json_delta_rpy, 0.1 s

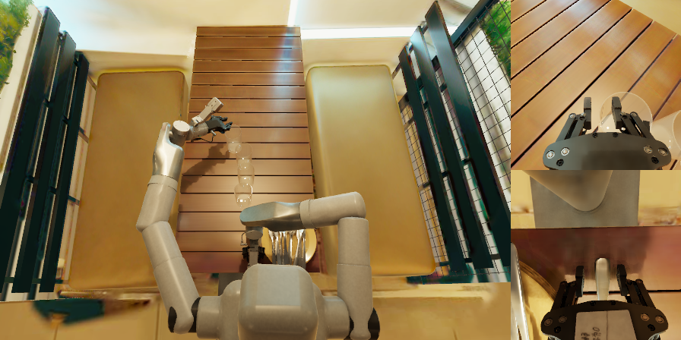R 187 52 21, -34 -1 -94, -5 100 0, 39. L 718 189 191, 59 -59 -55, -70 -71 0, 24. Camera 68 54 1231, 39 0 -92, 4 -100 1

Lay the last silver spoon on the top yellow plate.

{"right": {"position": {"x": 0.4, "y": 0.2, "z": -0.5}, "grip": 0.55}}
